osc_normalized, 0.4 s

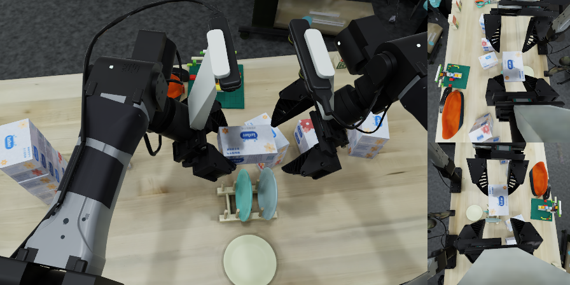R 301 -62 236, 0 66 -75, 100 3 2, 84. L 302 30 240, -1 -68 -74, -100 -1 3, 59. Camera 19 90 768, 49 -5 -87, -11 -99 0

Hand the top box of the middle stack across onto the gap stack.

[0.011, 0.155, 0.027, -0.003, 0.005, 0.015, -0.79, 0.000, 0.000, 0.000, 0.000, 0.000, 0.000, 0.10]
